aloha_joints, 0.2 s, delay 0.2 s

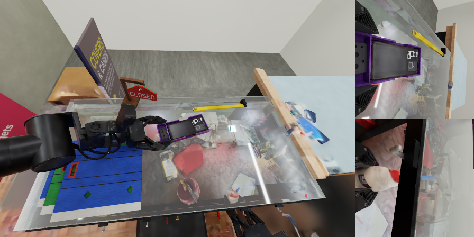R joints 58 -49 28 -107 -16 -32 -31, 126 -232 53, 83 18 -53, 21 -98 -1, 32. L joints 115 118 78 -114 52 -1 -13, 373 13 189, 21 -86 -46, -97 -24 0, 84. Camera 164 26 656, 50 -10 -86, -8 -99 7
[1.999, 2.059, 1.370, -1.988, 0.906, -0.014, -0.228, 0.82, 1.016, -0.857, 0.483, -1.862, -0.284, -0.562, -0.534, 0.31]

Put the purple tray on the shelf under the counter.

[2.000, 2.058, 1.368, -1.988, 0.911, -0.011, -0.232, 0.66, 0.888, -0.711, 0.486, -1.647, -0.211, -0.733, -0.448, 0.21]
